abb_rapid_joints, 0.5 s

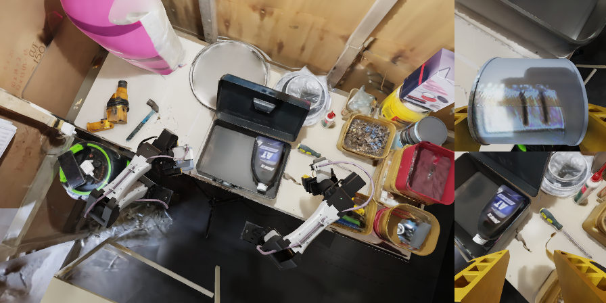R joints -28 84 82 -75 -33 -65, 298 -333 232, 43 39 -81, 67 -74 0, 57. L joints -13 60 38 -56 14 45, 177 199 86, 16 -28 -95, -86 -51 1, 94. Camera 57 -75 1419, 17 7 -98, 37 -93 0
T_ROB_R: MoveAbsJ [-27.5,83.6,82.3,-74.9,-32.8,-65.1], vmax, fine, tool0;
T_ROB_R: g_MoveTo 56.8;
T_ROB_L: MoveAbsJ [-13.0,60.2,38.2,-55.6,14.3,44.7], vmax, fine, tool0;
T_ROB_L: g_MoveTo 93.7;

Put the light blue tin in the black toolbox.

T_ROB_R: g_MoveTo 57.8;
T_ROB_L: MoveAbsJ [-13.4,60.1,38.4,-55.5,12.6,44.2], vmax, fine, tool0;
T_ROB_L: g_MoveTo 94.0;
